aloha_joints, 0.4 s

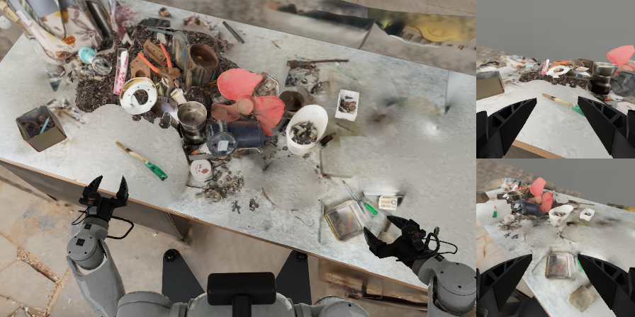R joints 11 56 -7 -129 56 31 49, 256 -403 233, 74 34 -58, 41 -91 -2, 80. L joints 107 -78 -128 -112 -15 26 -35, 444 423 141, 97 -5 -23, -5 -100 3, 80. Camera 4 10 1219, 43 -1 -90, 0 -100 1
[1.868, -1.355, -2.231, -1.952, -0.255, 0.455, -0.611, 1.00, 0.185, 0.977, -0.117, -2.247, 0.975, 0.543, 0.858, 1.00]

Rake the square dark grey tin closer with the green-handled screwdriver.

[1.733, -1.358, -2.018, -1.882, -0.383, 0.429, -0.221, 1.00, 0.185, 0.977, -0.117, -2.247, 0.975, 0.543, 0.858, 1.00]
